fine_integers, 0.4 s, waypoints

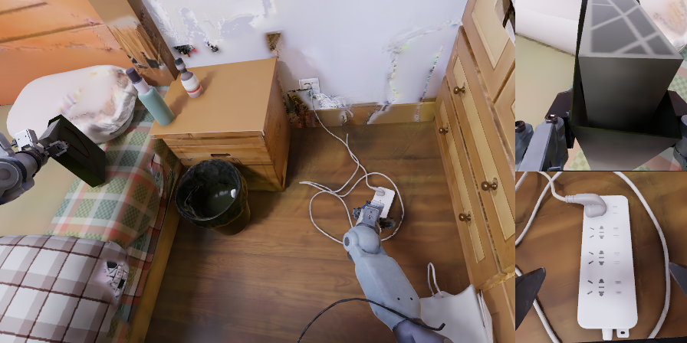R 523 -488 105, 57 -40 -72, -58 -82 0, 100. L 761 464 641, 82 17 -55, 20 -98 0, 50. Camera 75 -248 1186, 58 14 -81, -13 -96 -26
52297,-48832,10490,25943,-8225,10441,10031,76074,46423,64062,-26687,-2676,-14471,5039

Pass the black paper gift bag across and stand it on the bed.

52170,-49266,10305,25635,-8706,10308,10118,76477,48243,63694,-26634,-2683,-14417,891
